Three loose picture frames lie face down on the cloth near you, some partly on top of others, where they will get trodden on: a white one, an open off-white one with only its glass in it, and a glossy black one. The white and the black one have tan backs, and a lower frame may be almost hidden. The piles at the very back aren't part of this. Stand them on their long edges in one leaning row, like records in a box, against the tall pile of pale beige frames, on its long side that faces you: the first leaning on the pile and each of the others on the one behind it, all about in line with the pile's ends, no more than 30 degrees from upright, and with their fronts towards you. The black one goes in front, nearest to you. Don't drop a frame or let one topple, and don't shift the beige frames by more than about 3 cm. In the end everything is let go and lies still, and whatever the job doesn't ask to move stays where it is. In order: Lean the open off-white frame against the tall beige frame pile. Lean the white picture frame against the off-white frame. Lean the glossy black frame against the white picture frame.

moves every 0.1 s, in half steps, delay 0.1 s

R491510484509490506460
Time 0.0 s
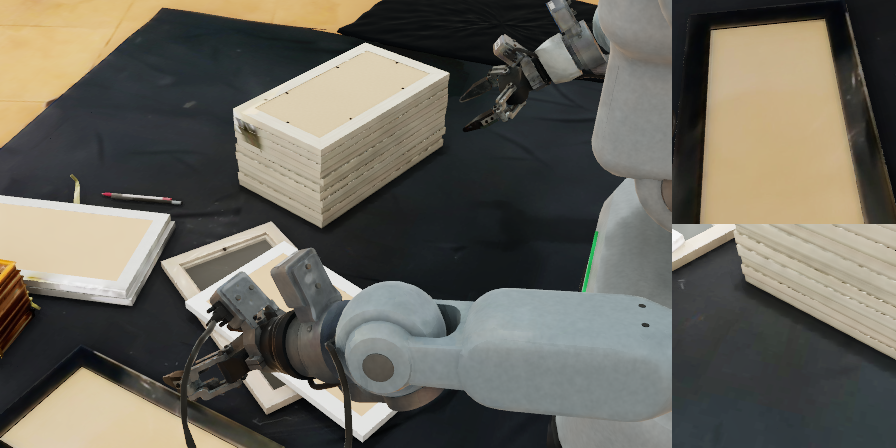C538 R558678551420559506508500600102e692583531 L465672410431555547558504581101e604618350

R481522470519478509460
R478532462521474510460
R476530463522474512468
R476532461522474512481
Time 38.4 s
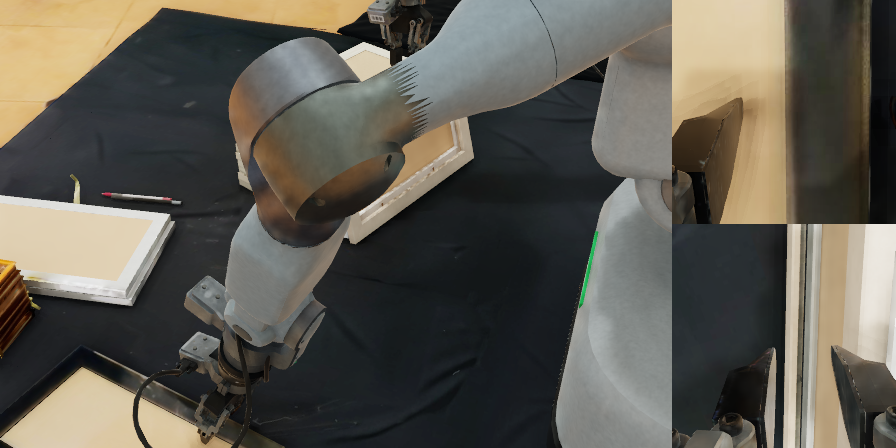C538 R537670566501598480421513559024e624573582 L465726427471594518552500586056e504578369

R501498482505488507500 L504504503
R499498482503490507500 L506504503
R503500482503490505500 L506504503
R502502486504492503500 L506504501
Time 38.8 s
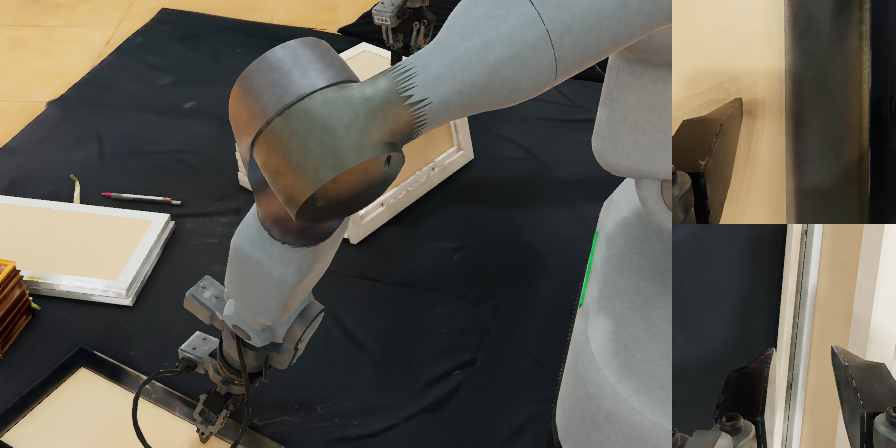C538 R536669563498599483416508554024e625571583 L465726427471594518552500586056e503578369

R504504491 L506504501
R503504496 L506504501
R502504498 L506504501
R502504498 L506504503
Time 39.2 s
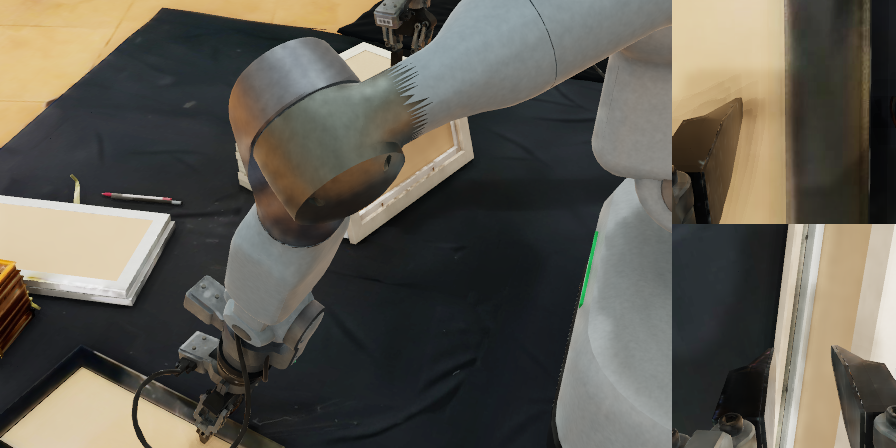C538 R536668562497599484415506552024e626571583 L465726427471594518552500586056e503578369

R502504498 L506504503
R502504498 L506504501
R502504498 L506504501
L506504501
L506504501
L506504503
L506504501
L506504501
L506504503
R498500475505488509519 L506504501500500498460
R495502450509474518519 L506504501500500498460
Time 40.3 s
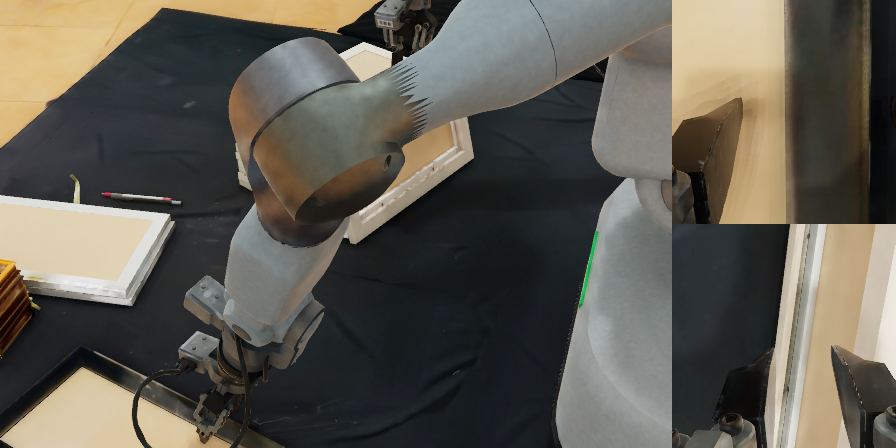C538 R536669561496599485414504551026e626571583 L465726427470594518552500586051e503578369

R499506427509468520513 L508502503500502498460
R498510420509468520500 L504502499500500498470
R503506448504480511500 L505502497500500500469
R501508449502482511500 L504494499503500496469
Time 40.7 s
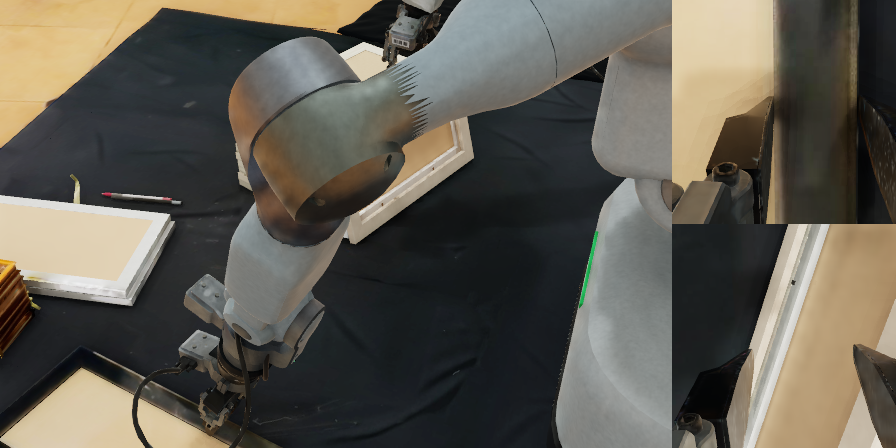C538 R535670549485598490406489533041e629571582 L465726428471594518552500586032e504578368

R492514444505478517500 L504488499507500495490
R500514441502480513500 L502488498505500495490
R500516441502480511500 L508488503505500497490
R490518439503478517500 L513488508507500497490
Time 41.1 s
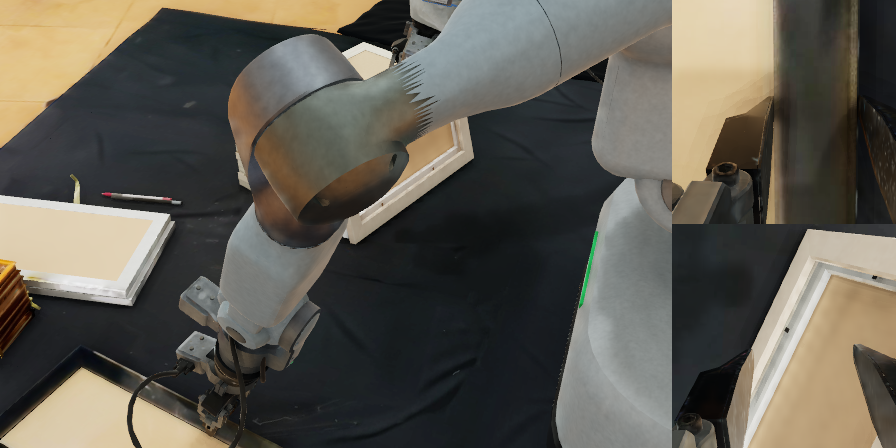C538 R533673540477597491404479519041e630572582 L466725426473594520552496585032e504576366

R495520436500480512500 L513488508507500497490
R499524439500480512500e499528492 L522492516
R489524437501478516500e500534490 L535496522
R495524438500482514500 L537498523
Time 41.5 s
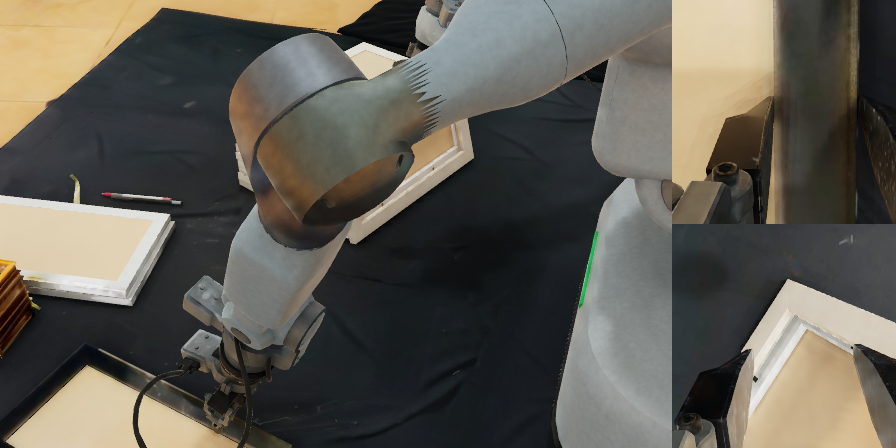C538 R531677528467594489406468504041e629576581 L469723427474594522551494586032e505575364

R490524439498480514500 L546498526
R491530435498478514500 L556498530
R492530442498482512500 L557498532
R494534444498480514500 L563498534e509518495
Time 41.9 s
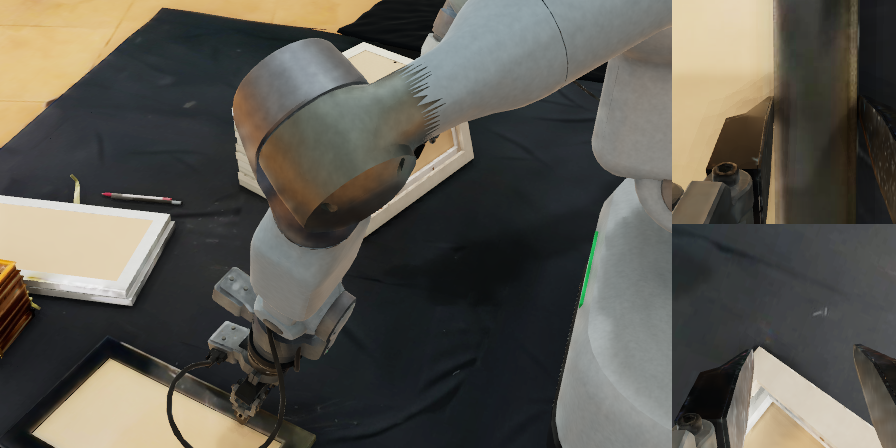C538 R528682515459589483410457491041e627582579 L477723431474594522551494586032e505577364

R488536443497478516500 L569498535e511520496
R493536450498482512500 L567498536
R488534451498482514500 L567498536
R485538449495478515500 L570496539
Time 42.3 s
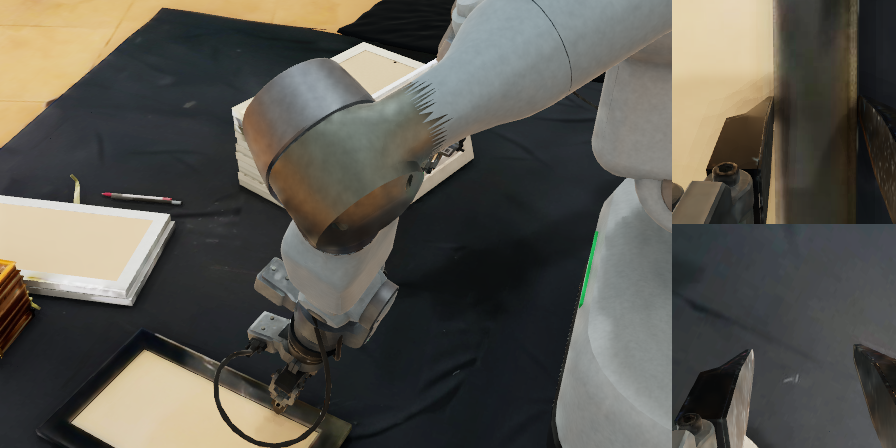C538 R525688505453585476417448480041e625587577 L488723435474594522551494586032e506579364

R492538454496482511500e495536481 L565496536
R489540459496482511500e496538479 L565494536
R482540452493478515500 L569494537
R484534467496482511500 L561494533e512524500
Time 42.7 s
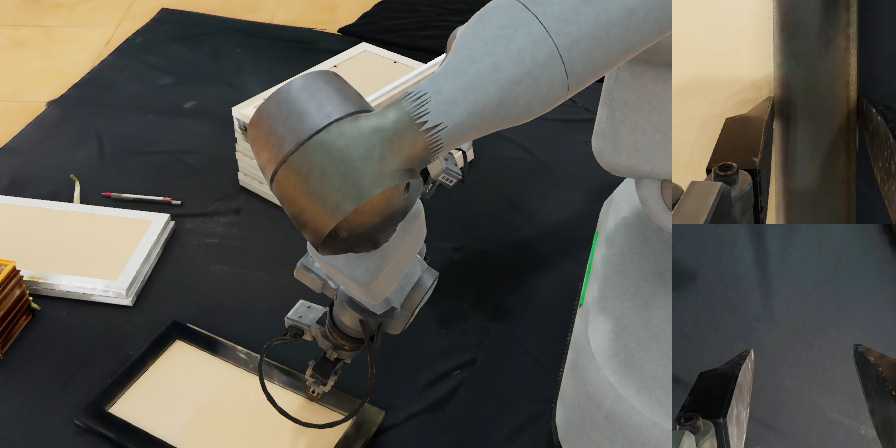C538 R522695493447577463429437469041e623595573 L501723441474594522551494586032e507583366

R488540467494482511500 L561492533505502497490e513524494
R479544458491476517500 L563490532507500495490
R486538475494484511500 L548492525505500497490
R487540481494484511500 L546490524505502497490
